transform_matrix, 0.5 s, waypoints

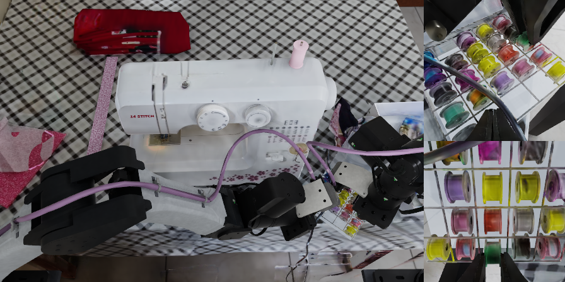R 147 -310 37, -1 -1 -100, 78 -63 0, 10. L 159 -217 28, 22 -83 -51, -97 -26 -1, 0. Camera -86 4 712, 51 -1 -86, 0 -100 1
right matrix: 0.629 0.778 -0.008 0.147 0.778 -0.629 -0.007 -0.310 -0.010 -0.002 -1.000 0.037; gripper: 0.010
left matrix: 0.126 -0.966 0.225 0.159 -0.498 -0.258 -0.828 -0.217 0.858 -0.007 -0.514 0.028; gripper: 0.000

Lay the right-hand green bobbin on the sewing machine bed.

right matrix: 0.628 0.778 -0.016 0.147 0.778 -0.628 -0.008 -0.309 -0.016 -0.008 -1.000 0.078; gripper: 0.004
left matrix: 0.132 -0.966 0.222 0.158 -0.520 -0.259 -0.814 -0.215 0.844 -0.008 -0.536 0.025
